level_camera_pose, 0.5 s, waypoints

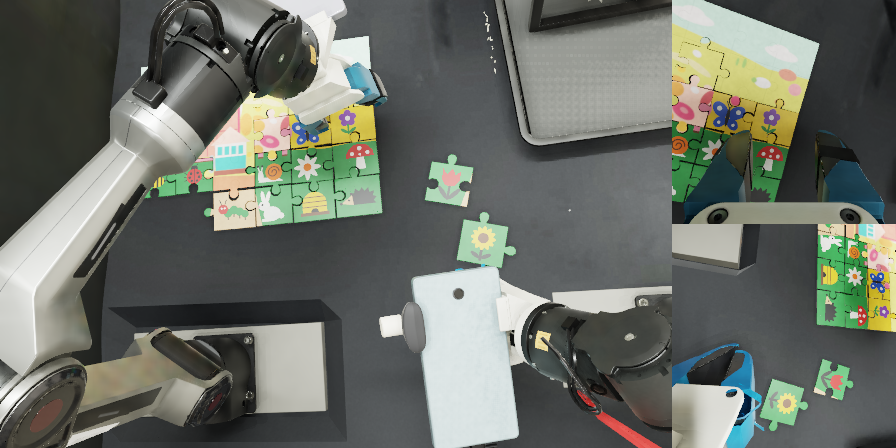R 8 673 55, -52 82 23, -7 -31 95, 0. L -89 628 275, 8 96 27, 93 -17 33, 56. Camera 703, -16 96 21, 99 16 0
R502668264448582523493469595000 L478657319508596527593483533056

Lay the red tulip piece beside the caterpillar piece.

R502668264448582524492468594000 L503665308508597521599495485057
